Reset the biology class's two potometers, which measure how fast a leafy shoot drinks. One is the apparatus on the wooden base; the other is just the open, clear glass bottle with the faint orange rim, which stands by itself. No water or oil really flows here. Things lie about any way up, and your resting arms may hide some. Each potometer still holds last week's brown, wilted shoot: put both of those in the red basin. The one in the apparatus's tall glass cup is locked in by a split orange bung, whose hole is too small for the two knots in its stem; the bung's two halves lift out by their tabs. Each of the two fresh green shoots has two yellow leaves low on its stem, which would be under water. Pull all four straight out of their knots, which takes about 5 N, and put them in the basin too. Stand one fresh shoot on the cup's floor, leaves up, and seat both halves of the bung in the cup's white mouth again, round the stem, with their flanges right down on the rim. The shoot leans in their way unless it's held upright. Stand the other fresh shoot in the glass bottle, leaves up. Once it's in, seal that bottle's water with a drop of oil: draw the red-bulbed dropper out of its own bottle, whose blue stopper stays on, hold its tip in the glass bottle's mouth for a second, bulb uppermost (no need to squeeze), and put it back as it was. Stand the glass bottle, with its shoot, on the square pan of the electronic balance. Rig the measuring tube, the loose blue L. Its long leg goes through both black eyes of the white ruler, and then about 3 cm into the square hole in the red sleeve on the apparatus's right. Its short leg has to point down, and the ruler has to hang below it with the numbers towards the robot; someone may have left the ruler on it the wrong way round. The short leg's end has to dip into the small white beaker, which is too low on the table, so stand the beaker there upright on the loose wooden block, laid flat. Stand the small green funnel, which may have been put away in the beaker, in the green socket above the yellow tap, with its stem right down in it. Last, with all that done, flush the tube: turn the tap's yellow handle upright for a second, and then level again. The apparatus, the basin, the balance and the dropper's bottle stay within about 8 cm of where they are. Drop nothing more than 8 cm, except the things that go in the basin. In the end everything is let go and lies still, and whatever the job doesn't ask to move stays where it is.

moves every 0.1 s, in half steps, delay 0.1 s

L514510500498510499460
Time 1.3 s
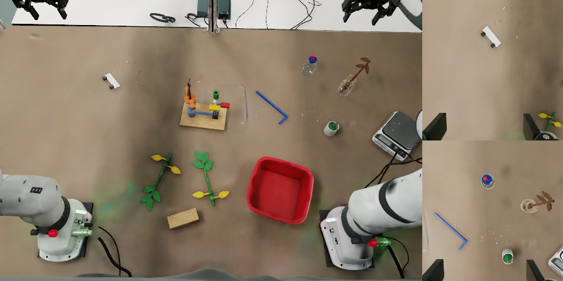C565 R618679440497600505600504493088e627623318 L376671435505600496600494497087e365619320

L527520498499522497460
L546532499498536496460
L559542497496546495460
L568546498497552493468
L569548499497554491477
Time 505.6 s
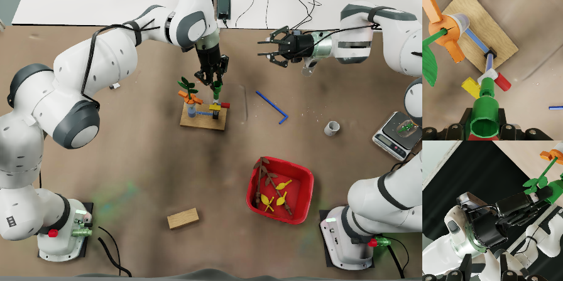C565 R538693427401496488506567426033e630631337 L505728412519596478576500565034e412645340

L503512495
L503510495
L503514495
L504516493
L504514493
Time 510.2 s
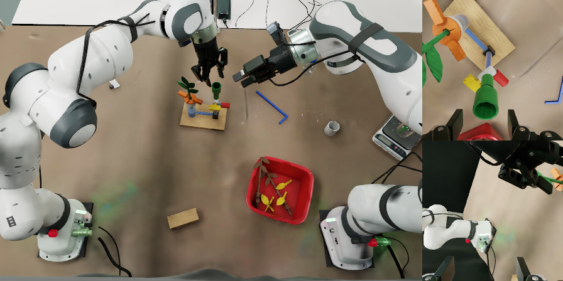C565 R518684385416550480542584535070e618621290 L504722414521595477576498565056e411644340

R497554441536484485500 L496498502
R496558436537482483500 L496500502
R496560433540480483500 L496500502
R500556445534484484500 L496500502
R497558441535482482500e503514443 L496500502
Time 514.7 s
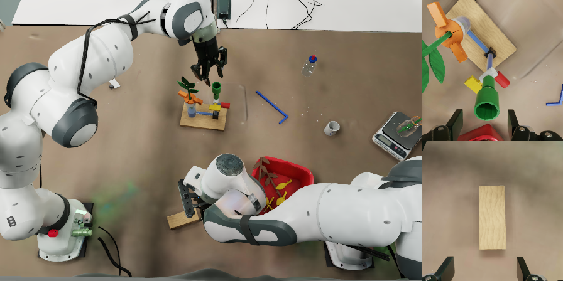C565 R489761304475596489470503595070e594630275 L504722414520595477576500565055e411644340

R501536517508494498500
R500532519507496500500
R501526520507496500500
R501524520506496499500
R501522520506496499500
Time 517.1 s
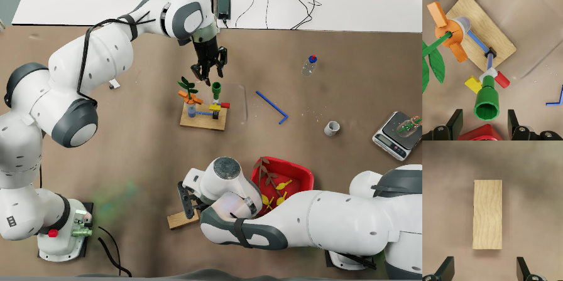C565 R489765306476597491467501594070e591633272 L504722414520595477576500565055e411644340

hold
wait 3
R486512496
R470522491
R459532486
R454540487503502499500
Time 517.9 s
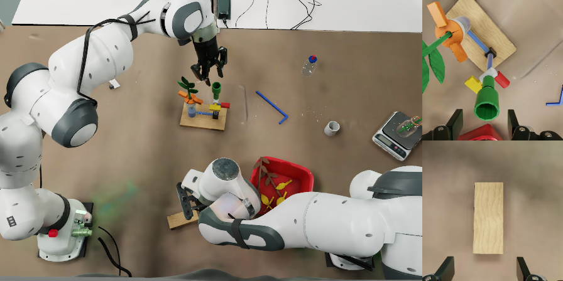C565 R487767305476596490467501594070e588635271 L504722414520595477576500565055e411644340

R452544486
R451546488
R455544488
R460542491
R473528494
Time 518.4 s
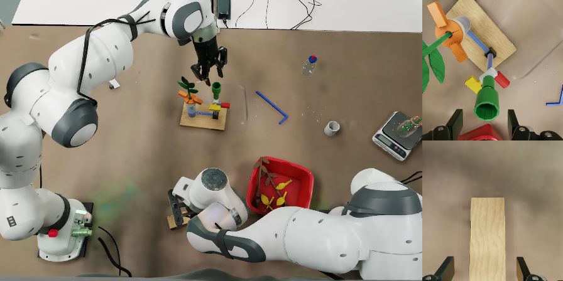C565 R479775302475597492468499595070e581642266 L504722414520595477576500565055e411644340

R477524495
R481518493
R482516491
R487510491
R488510492
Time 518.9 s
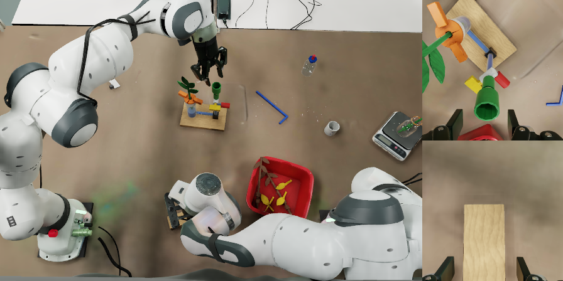C565 R476781302476597493468499595070e576648264 L504722414520595477576500565055e411644340

R488508492
R488510492
R488510492
R490508494
R492502495
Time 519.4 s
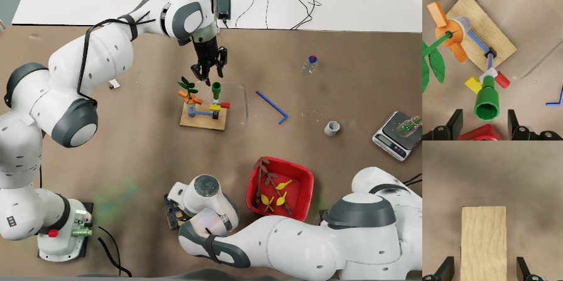C565 R475784302476597493468499595070e574650263 L504722414520595477576500565055e411644340

R492496495
R492492495
R493490493
R494490494
R494490494
R494490494
R494490494
R494490494
R496492495
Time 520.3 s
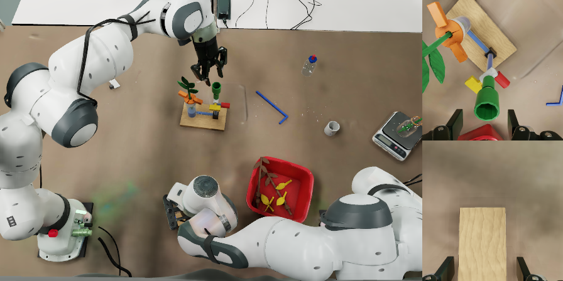C565 R475785302476597493468499595070e573651263 L504722414520595477576500565055e411644340

R498494496
R499494497
R501494498
R501496498
R503496499
R503496499
R503496499
R503496499
R503496499
R503496499
R503496499
R501496498499502502460
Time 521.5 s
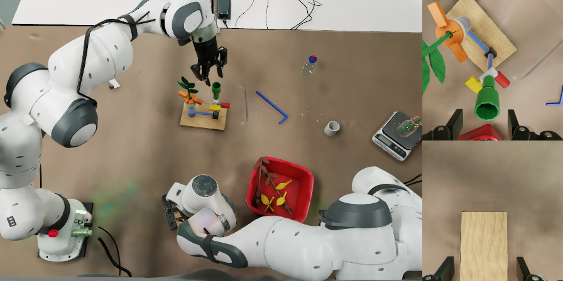C565 R474785301476597492468500595070e573651263 L503722414520595477576500565055e411644340

R501496498499502502460
R501496498499500502460
R503496499500500500460
R503496499500500500460
R503496499500500500460
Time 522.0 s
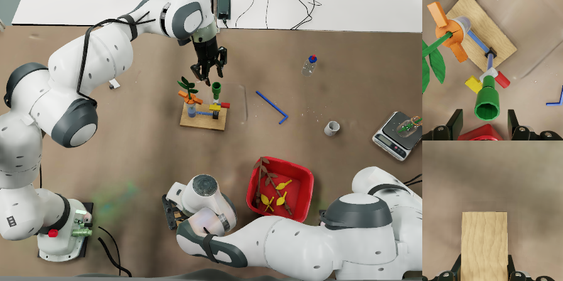C565 R474784301476597492468500595046e573651263 L503722414520595477576500565055e411644340

R503496499500500500460
R503496499500500500460
R503496499
R503496499
R503496499
R503496499
R503496499
R503496499
R503496499
R503498499
R506500499
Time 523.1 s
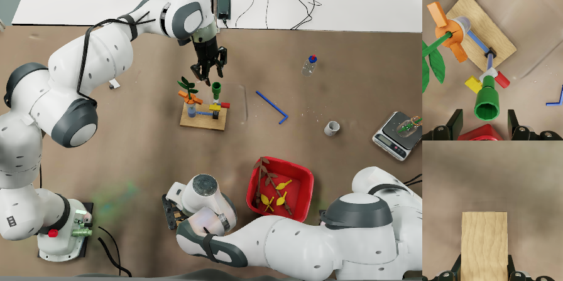C565 R474784301475597492468500595046e573651264 L503722414520595477576500565055e411644340

R506500499
R504500500
R504500500
R504500500
R504502500
R504502500
R504502500
hold
R503484499
R503468499
R508442505
R515426510
R534438532498508499490
R551460550498512499490
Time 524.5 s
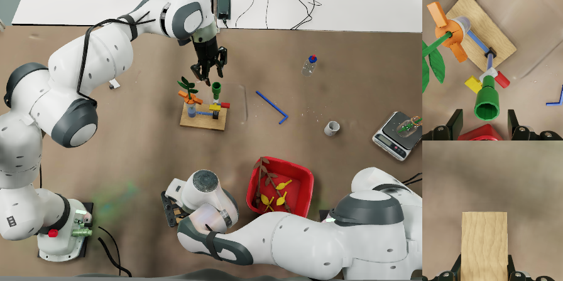C565 R474777303475596492467499594046e576647265 L504722414520595477576500565055e411644340

R550482544498512496490
R555494552499510497490
R554498556501510498490
R557498567503510499490
R540498552503506499490
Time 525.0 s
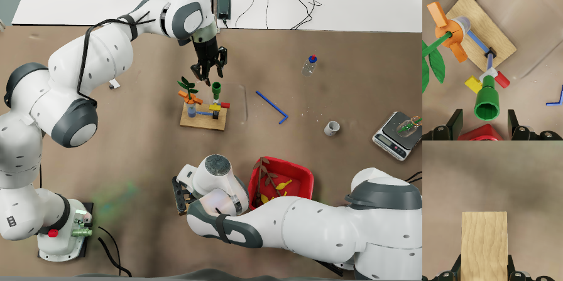C565 R484773313476597492473501596046e581641269 L504722414520595477576500565055e411644340

R540496556502506501490
R539494561503508502490
R548496574503508502490
R534494558502506504490
R537494562502508504490
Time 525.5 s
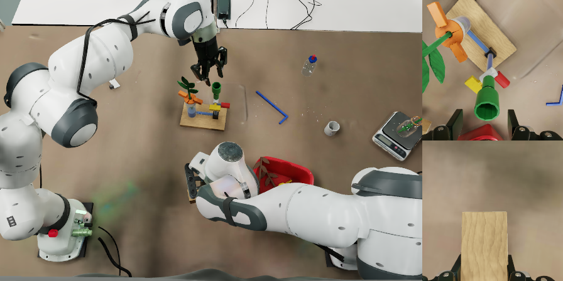C565 R493774324477597493478502597046e582638273 L504722414520595477576500565055e411644340

R537494564502508504490e508488522
R544494576504510505490
R531496558504508505490
R532496561502508504490
R534496565504510505490
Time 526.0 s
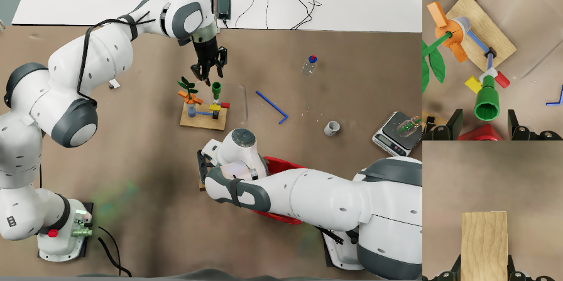C565 R502774335477597494482502598046e583636277 L504722414520595477576500565055e411644340

R541494576504510505490
R529494562504508505490
R532494565504510505490
R534494569504510505490
R542494579504510505490
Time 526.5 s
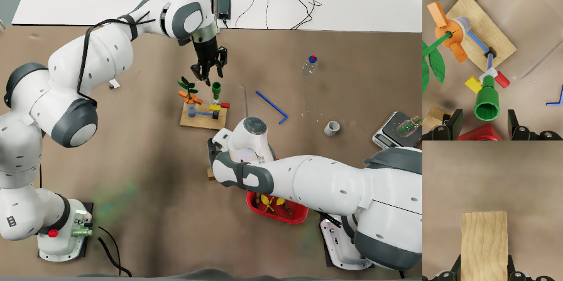C565 R510774345477597495486502599046e584634281 L504722414520595477576500565055e411644340

R530494564504508505490
R532494565504510505490
R534494569502510504490
R542496579503510502490
R530496564503508502490
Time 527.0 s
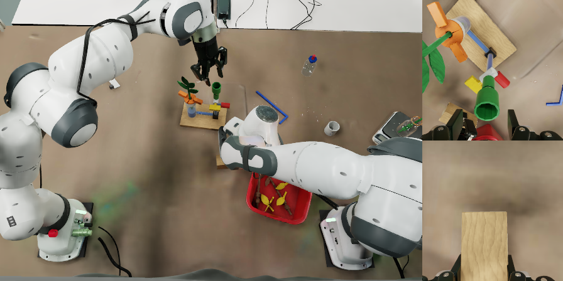C565 R519774357476597496492502600046e584633286 L504722414520595477576500565055e411644340

R533496564502508504490
R535496568502508504490
R541496576502510504490e484508521
R529496562501508503490e484508514
R533496567502508501490
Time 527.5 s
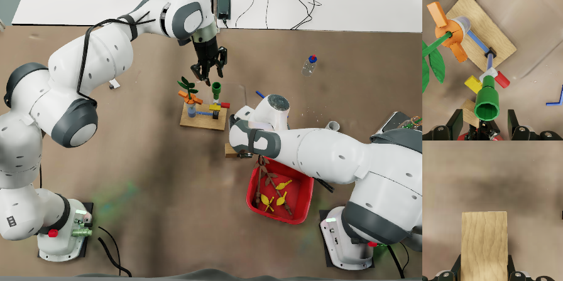C565 R527774367475597498496501600046e584633291 L504722414520595477576500565055e411644340

R536500573503508502490
R544500583504510500490
R531500570504508500490
R533500574504508500490
R534500581504508500490
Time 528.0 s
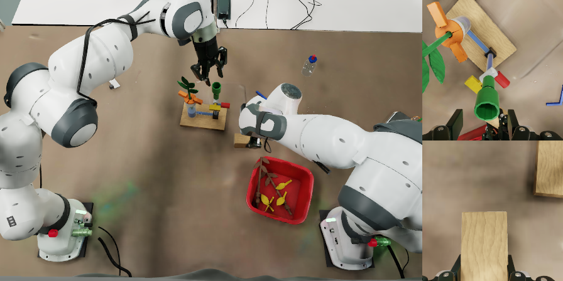C565 R536773378474597498502502600046e584633296 L504722414520595477576500565055e411644340

R539500591506510499490
R528500578506508499490
R531502582506508499490
R531502584504508498490
R538504593504510498490
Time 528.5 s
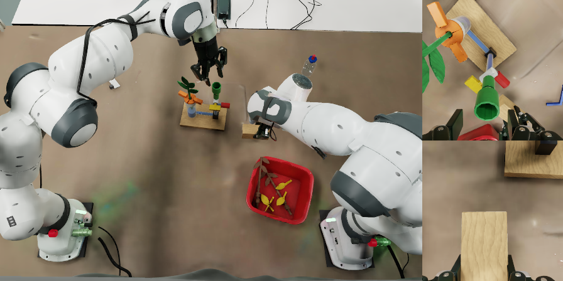C565 R546773389473596499507503600046e582634302 L504722414520595477576500565055e411644340

R539514594505508496490
R534522584505508496490
R526528571505506496490
R514528559505504496490
R504532545505502496490
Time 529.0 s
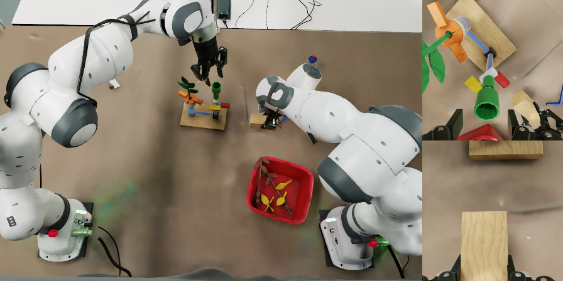C565 R554774400472596501512503599046e579637308 L504722414520595477576500565055e411644340

R496534536
R492534528
R491534525
R493532526
R494530527
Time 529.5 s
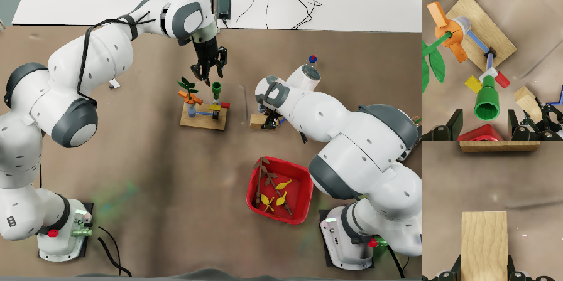C565 R555778402473596501512502599046e576640310 L504722414520595477576500565055e411644340

R494528527
R494524527
R494518527
R494514527
R493512526
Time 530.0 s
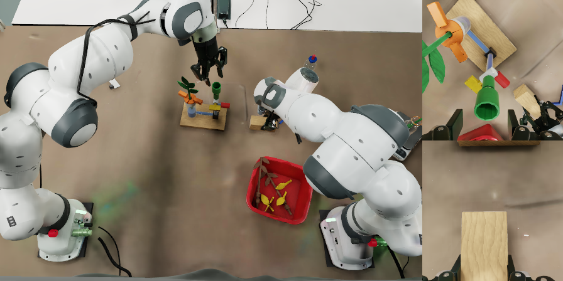C565 R555782402473596501512502599046e573642311 L504722414520595477576500565055e411644340

R494510525
R494510520
R496508517
R496508514
R496506514
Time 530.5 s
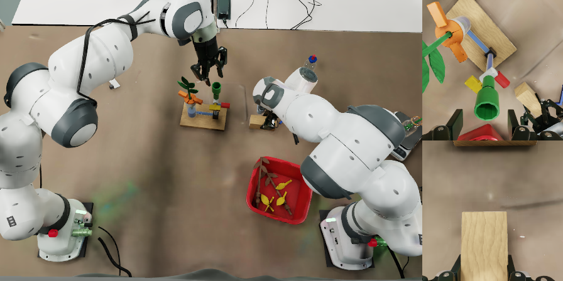C565 R555782403474596502512501599046e572643311 L504722414520595477576500565055e411644340

R496506514
R496506514
R496506514
R496506514
R497506512
R497506508
R500504504
hold
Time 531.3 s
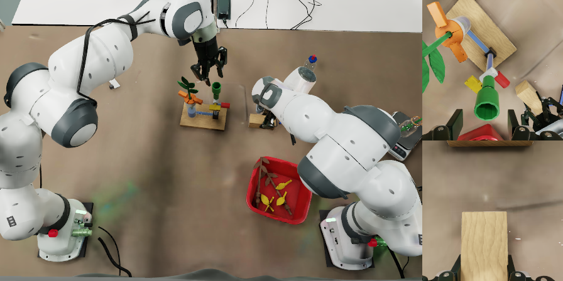C565 R554783405474597503513500599046e571644312 L504722414520595477576500565055e411644340

hold
hold
hold
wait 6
R498496499499500502525
R498496499499500502525
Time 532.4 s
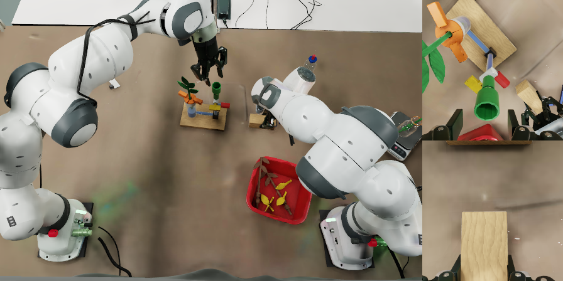C565 R554783405474597503513500599046e570645312 L504722414520595477576500565055e411644340

R498496499499500502525
R500498500500500500517
R501498498500500500508
hold
hold
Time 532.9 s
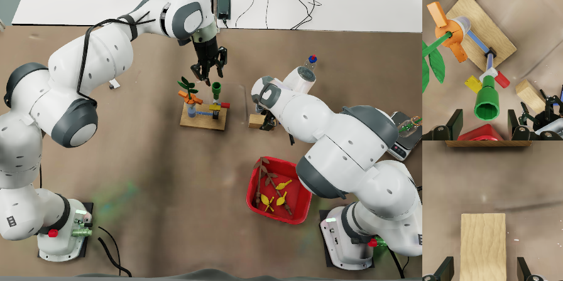C565 R554783406474596503513500599070e571644312 L504722414520595477576500565055e411644340

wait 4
R502500497
R502500497
R504500498
R504500498
R504500498
R508484495
R512470496
R516456494
R516448489
R525444483497502498500
R535444479494504494500
R554448475494504491500
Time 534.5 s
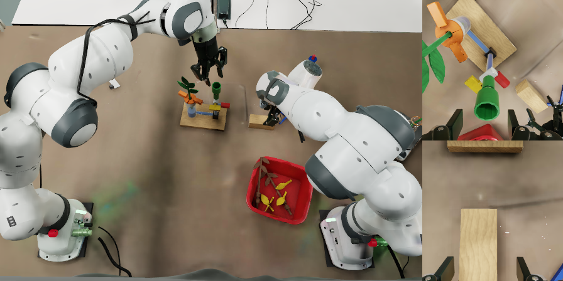C565 R557775407474596504511498599070e575640310 L504722414520595477576500565055e411644340

R569456473494504487500
R582470472492504483500
R589482472492506478500
R589490476494506477500
R592492478496506476500
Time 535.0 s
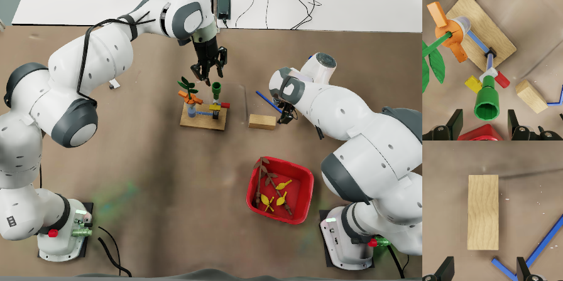C565 R571767405482598502512500599070e581635306 L504722414520595477576500565055e411644340

R595492482497504475500
R598492484496504473500
R603492488497504472500
R605490492498506470500
R606490494499506468500
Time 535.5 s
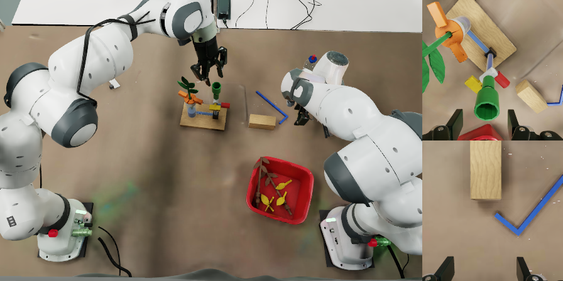C565 R588766402492600499512502599070e582634304 L504722414520595477576500565055e411644340

R605488496497504467500
R606486497498504466500
R609486501498504466500
R611486498500506467500e463528495
R606486494499506468500e466526497
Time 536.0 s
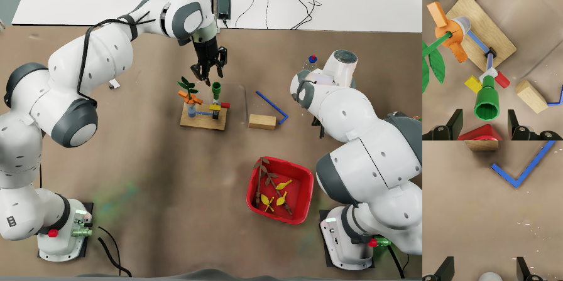C565 R606765401506600498513502599070e579636303 L504722414520595477576500565055e411644340

R595486492498504473500
R581488495499504476500
R569488497500504478500
R559488497501504479500
R550488496502502482500
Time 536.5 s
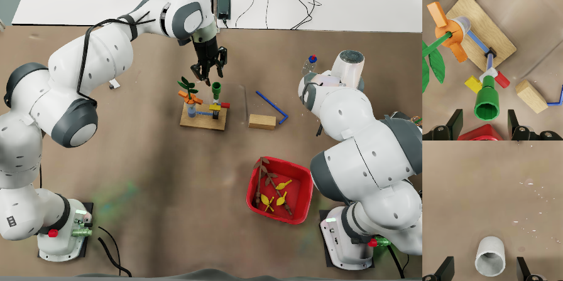C565 R619764399516599495515503599070e577638304 L504722414520595477576500565055e411644340

R544488498502502482500
R542488498504502483500
R538488500503500485500
R538488500503500485500
R538488500503500485500
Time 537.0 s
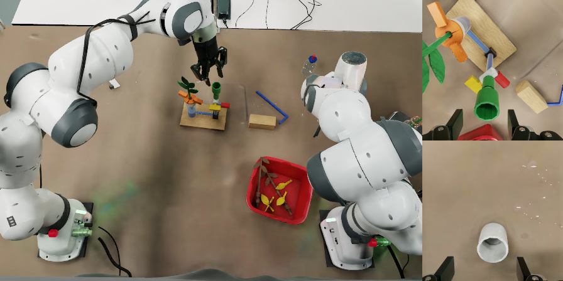C565 R624764397519598494516503599070e576639304 L504722414520595477576500565055e411644340

R531488503504500486500
R527488506503500488500
R522488507505498489500
R521488509505498489500
R519488507505498489500
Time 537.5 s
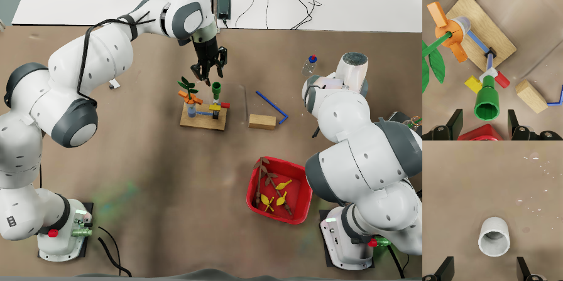C565 R626764396521598494516503599070e575639303 L504722414520595477576500565055e411644340

R518488509505498489500
R518490509505498489500
R518490509505498489500
R518490509504498491500
R518490509504498491500
R518490509504498491500
R518490509504498491500
R518490509504498491500
R515490507504498491500
R511492505503500492500
R506496502
hold
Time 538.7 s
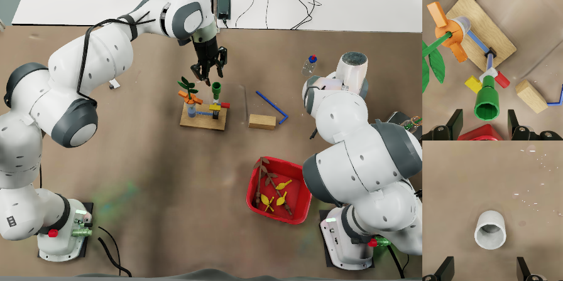C565 R628763397524597495516501599070e574640303 L504722414520595477576500565055e411644340

hold
hold
hold
R493524503
R491548503
R492548505
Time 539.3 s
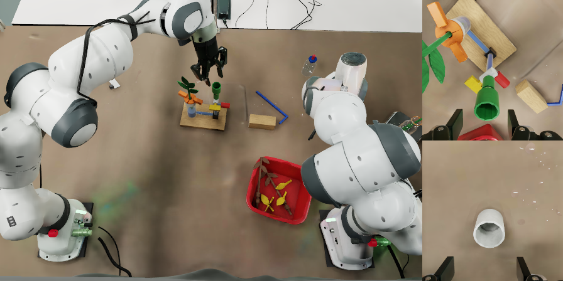C565 R629763397526596496515500599070e573641303 L504722414520595477576500565055e411644340

R495552504
R496550507501506506500
R493540507503506507500
R491540506503506507500
R488536507502504508500
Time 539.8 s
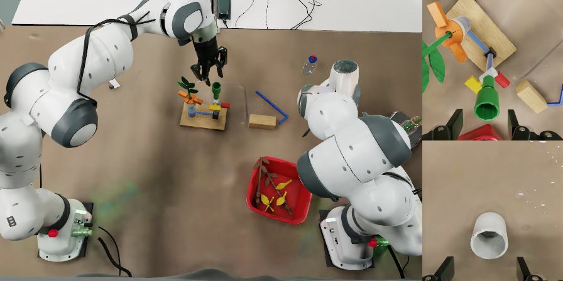C565 R630771397529596495514501599070e572643308 L504722414520595477576500565055e411644340

R488536507502504508500
R487530509502504508500
R487526509503504509500
R486524510503504509500e520488527
R486526510503502509500
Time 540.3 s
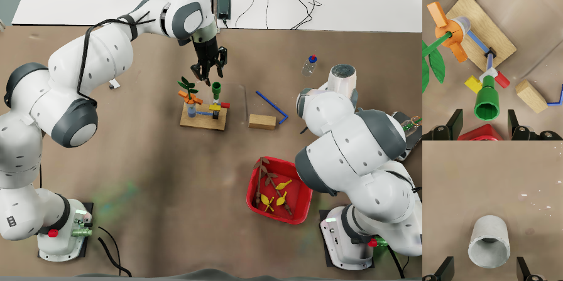C565 R631776397530595495515501599070e571644312 L504722414520595477576500565055e411644340

R487526509502502511500
R488526507502504511500
R486520507502504511500
R483514508502502511500
R480508509502502511500
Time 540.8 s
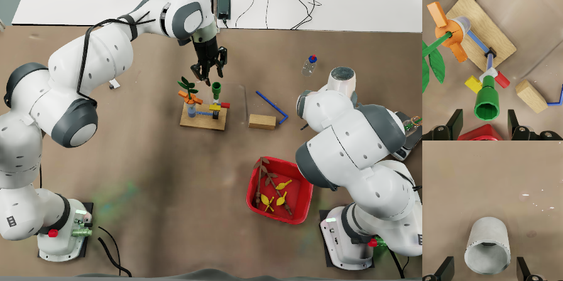C565 R632779397530595495515500599070e572644315 L504722414520595477576500565055e411644340

R480508509502502511500
R480506509502502511500
R482506510502502511500
R482506510502502511500
R482506510502502511500
R482506510501502510500
R482506510501502510500
R485506509502500508500
R485504509502500508500
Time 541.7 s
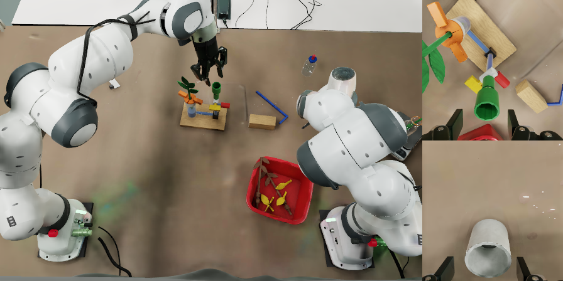C565 R632779397529596495516501599070e573644315 L504722414520595477576500565055e411644340

R485504509502500508500
R487504509501500506500
R487504509501500506500
R487504509501500506500
R487504509501500506500
R487504509501500506500
R489504510501500506500
R490502508
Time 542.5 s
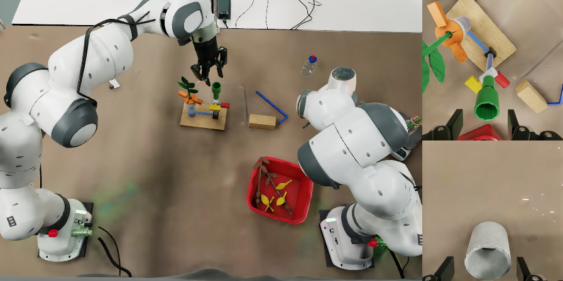C565 R631779397528596495515500599070e573643315 L504722414520595477576500565055e411644340

R493502507
R494500506
R495500504
R495500504
R495500504
R495500504
R495500504
R496500502
hold
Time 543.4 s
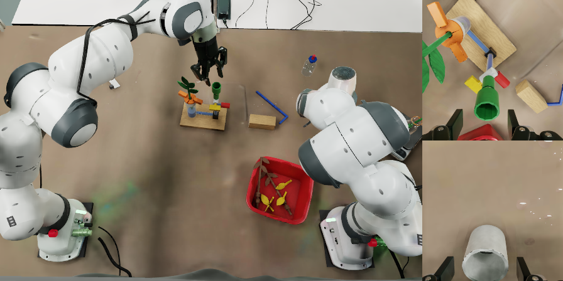C565 R630780398527596496515500599070e574643316 L504722414520595477576500565055e411644340

hold
hold
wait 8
R500500500500500500460
R500500500500500500460
R500500500500500500460
